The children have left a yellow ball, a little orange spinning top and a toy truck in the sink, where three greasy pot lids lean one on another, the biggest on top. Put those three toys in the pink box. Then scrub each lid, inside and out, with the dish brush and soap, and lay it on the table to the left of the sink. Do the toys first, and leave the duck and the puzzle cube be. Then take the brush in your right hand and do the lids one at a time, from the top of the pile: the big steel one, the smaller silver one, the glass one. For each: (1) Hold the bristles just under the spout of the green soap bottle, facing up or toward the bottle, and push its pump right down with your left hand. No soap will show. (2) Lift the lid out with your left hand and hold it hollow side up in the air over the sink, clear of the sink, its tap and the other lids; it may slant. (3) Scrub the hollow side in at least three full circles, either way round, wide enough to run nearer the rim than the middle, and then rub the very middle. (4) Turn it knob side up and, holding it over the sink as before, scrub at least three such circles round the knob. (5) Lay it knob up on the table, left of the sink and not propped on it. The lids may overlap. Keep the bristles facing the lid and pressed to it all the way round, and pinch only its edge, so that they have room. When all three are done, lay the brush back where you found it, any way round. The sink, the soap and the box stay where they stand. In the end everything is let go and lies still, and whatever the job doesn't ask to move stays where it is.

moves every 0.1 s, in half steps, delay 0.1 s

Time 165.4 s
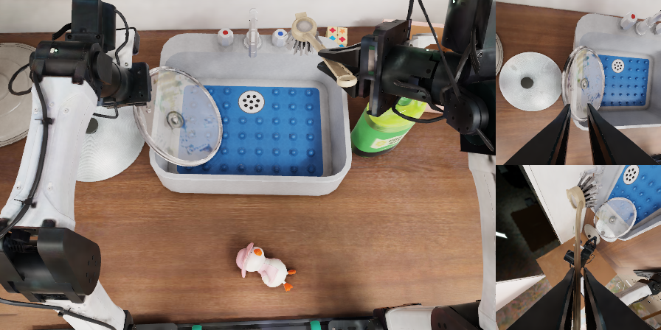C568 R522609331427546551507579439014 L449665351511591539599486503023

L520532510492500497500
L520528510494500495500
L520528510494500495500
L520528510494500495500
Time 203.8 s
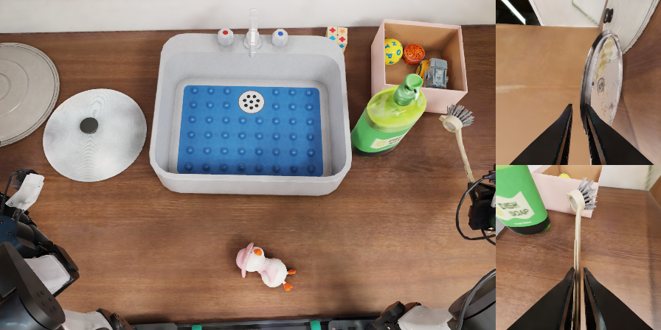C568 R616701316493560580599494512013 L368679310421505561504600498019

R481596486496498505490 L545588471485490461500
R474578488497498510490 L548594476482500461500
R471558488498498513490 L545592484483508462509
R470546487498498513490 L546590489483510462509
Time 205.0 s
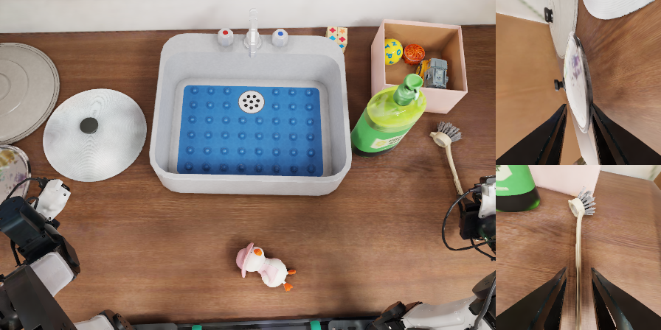C568 R618710314496561579599490513036 L377702306430549551543587476033

R494394475511492496517 L558478463498502489506
R495388471511490496514 L551464469495502486506
R496396472510492497517 L550464470495502486524
R498404473511492496511 L547456478498502489521
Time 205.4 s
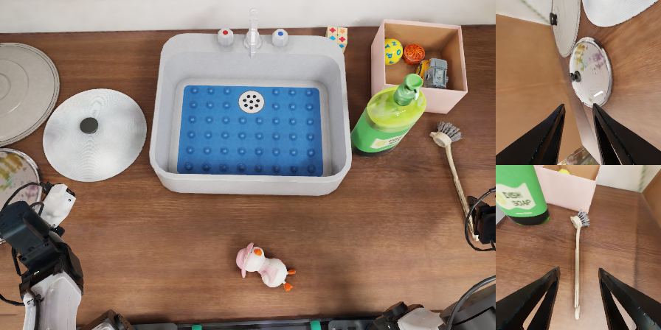C568 R618694308495561579599490513058 L384692300430551551544586475044

R492440484506494502510 L542494477492504487520
R488470493502496507505 L537532478486506485510
R487490500502498507500 L526552485485506484505
R490496503504498505500 L524550491486506485500
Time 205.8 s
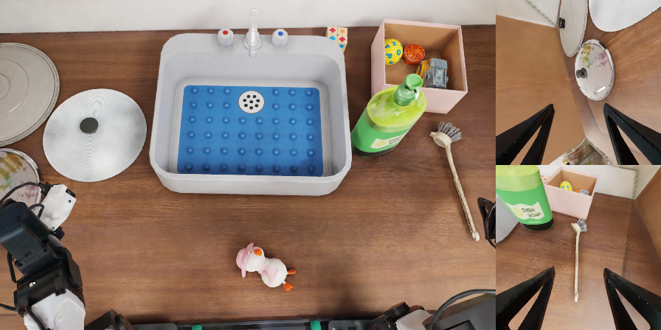C568 R618685305495561579599491514070 L388685297431551551545586475069

R492496504505498504500 L522548494489506484500
R492498504504498505500 L521546496491506486500
R492498504504498505500 L520544497491504486500
R492496504504498505500 L520544497491504486500
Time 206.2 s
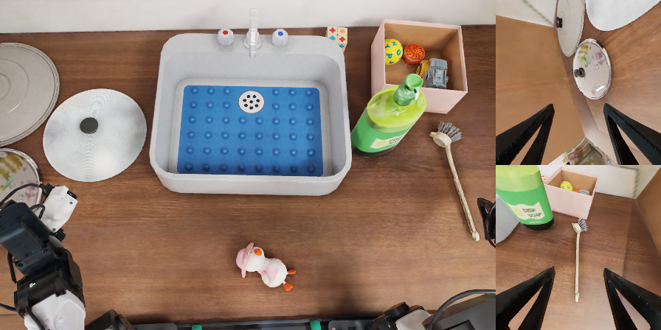C568 R618685305495561579599491514070 L389685297431552550545585474069

R492496504505498504500 L517540498492504487500
R493496502 L512532497494504491500
R496498502 L511526496495504494500
R496500502 L509524494496502495500
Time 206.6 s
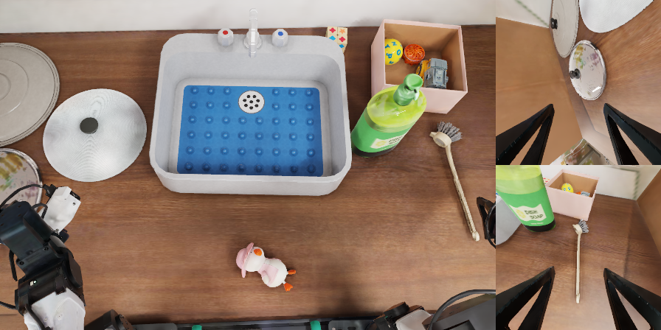C568 R617684305493560580599492514070 L390688297434555550548583472069

L506522495495500496500
L504514495
L500506497
hold
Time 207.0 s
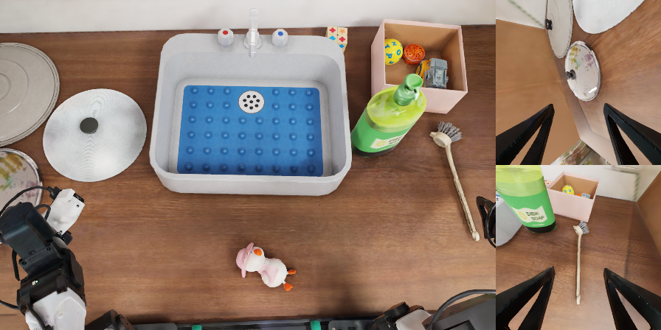C568 R617684306493559580599492515070 L391690296435558550550581470069

R498504499
R498504499
R498504499
R498504499
R498504499
R497504498
R497504498
R498504499
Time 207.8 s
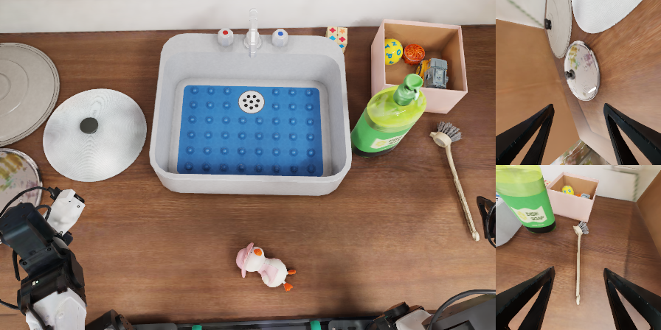C568 R617684306493559580599492514070 L391691296435558549550581470069

hold
hold
hold
hold
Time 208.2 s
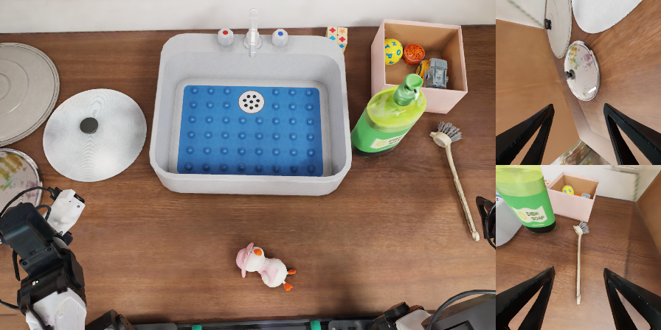C568 R617684306493559580599492514070 L391691296435558549550581470069

hold
hold
hold
hold
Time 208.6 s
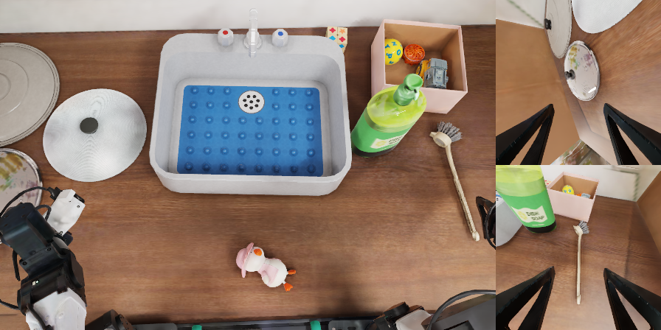C568 R617684306493559580599492514070 L391691296435558549550581470069

done
